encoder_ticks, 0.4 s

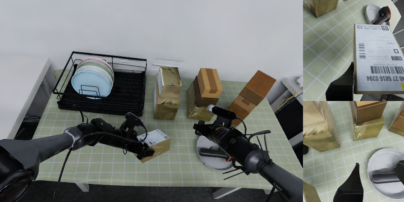R joints 6 74 -32 -41 20 64, 306 -320 168, 61 -14 -78, -35 -93 -11, 70. L joints -37 109 -62 -73 34 66, 269 -70 128, 2 -71 -71, -77 -47 44, 76. Camera 0 4 765, 60 -16 -79, -12 -99 11
2117,2893,1687,1578,2273,2773,70,1628,3290,1342,1216,2433,2803,76

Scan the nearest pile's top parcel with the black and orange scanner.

2119,2943,1625,1668,2402,2905,70,1590,3272,1374,1261,2379,2747,36
